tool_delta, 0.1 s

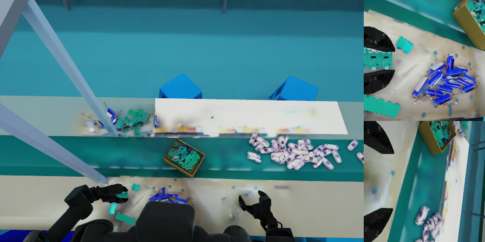R 389 1311 188, -18 65 74, 97 0 24, 105. L -322 1380 186, 49 87 7, 15 0 -99, 38. Camera 1457, 1 90 44, 100 -1 0

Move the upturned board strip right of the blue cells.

R500500500500500500500 L554525509500501502487
